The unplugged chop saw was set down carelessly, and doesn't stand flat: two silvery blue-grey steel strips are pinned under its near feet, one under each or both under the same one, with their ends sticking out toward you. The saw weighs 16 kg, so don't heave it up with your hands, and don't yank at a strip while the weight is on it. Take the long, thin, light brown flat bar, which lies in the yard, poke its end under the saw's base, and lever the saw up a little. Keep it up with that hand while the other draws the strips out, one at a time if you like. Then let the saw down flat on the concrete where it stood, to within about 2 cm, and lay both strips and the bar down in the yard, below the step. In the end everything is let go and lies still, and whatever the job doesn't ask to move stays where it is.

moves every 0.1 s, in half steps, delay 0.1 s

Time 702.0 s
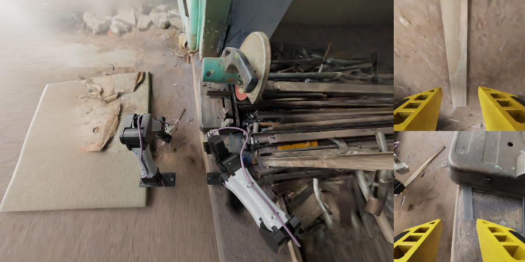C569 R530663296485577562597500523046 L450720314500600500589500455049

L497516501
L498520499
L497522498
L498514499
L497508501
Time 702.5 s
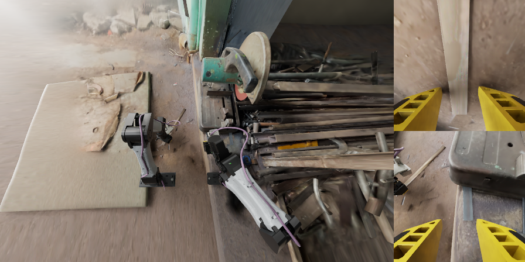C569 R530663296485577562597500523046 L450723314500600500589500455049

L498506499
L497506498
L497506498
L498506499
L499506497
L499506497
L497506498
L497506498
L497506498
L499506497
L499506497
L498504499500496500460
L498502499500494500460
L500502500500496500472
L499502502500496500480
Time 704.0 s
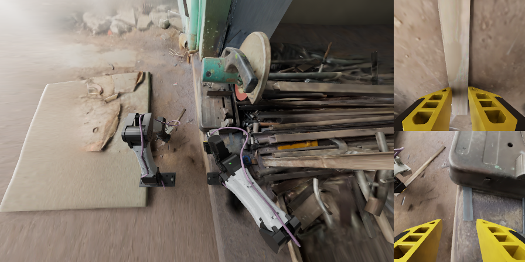C569 R530663296485577562597500523046 L450723314500600500589500455021

L499502502500496500480
L499502502500496500480
L499474497
L501446496
L472430491500512500490
L442416489502528501490
L423416498506546499490
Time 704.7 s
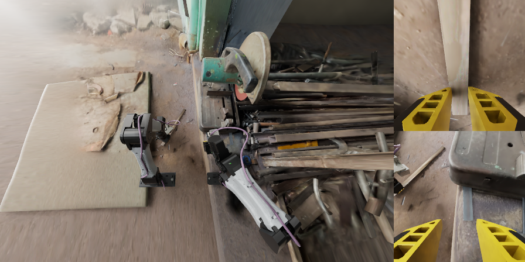C569 R530663296485577562597500523046 L449719312499600497589499454021

L415420504506554499490
L426424510506562499490
L435424521507568497490
L446420533509570497490
L448416540509568497490
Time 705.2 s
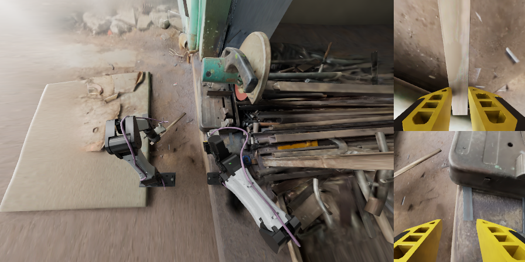C569 R530663296485577562597500523046 L433709311499600495573497432021

L459416542509568497490
L466416542508568496490
L478416543507566497490
L485416543505566496490
L496424538503558495490
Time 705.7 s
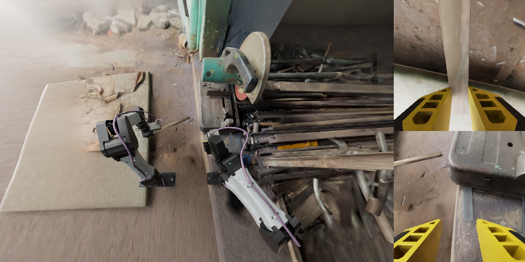C569 R530663296485577562597500523046 L424699319498600497542499409021

L505432532503550495490
L511446520502540494490
L515458510500532493490
L514464505500524493490
L513468506502518494490
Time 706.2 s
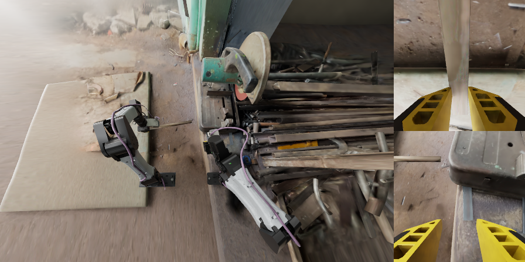C569 R530663296485577562597500523046 L422691325497600499520499402021

L514474505502512494490
L514476505502510494490
L513478506503508495490
L513478506503506495490
L513480506503506495490
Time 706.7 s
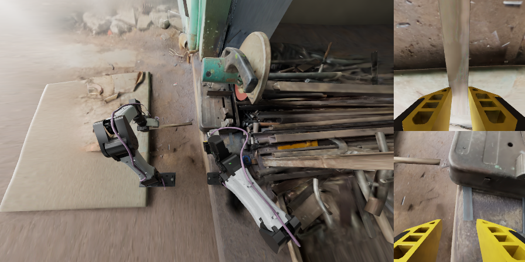C569 R530663296485577562597500523046 L422690325497600498515498401021

L513480506503504495490
L511482505503502495490
L508486506503502495490
L507488505505500496490
L504488505
